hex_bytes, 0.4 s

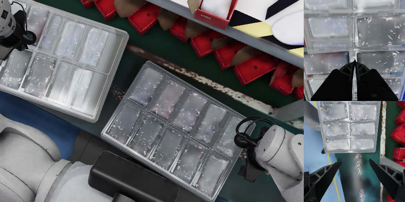R 267 926 16, 0 100 0, 50 0 86, 82. L -385 974 341, 0 100 -1, -33 0 -94, 3. Camera 1125, 0 98 17, 100 0 0

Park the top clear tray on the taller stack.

8008008008008008000006537C68FB7F07F57E0FFF
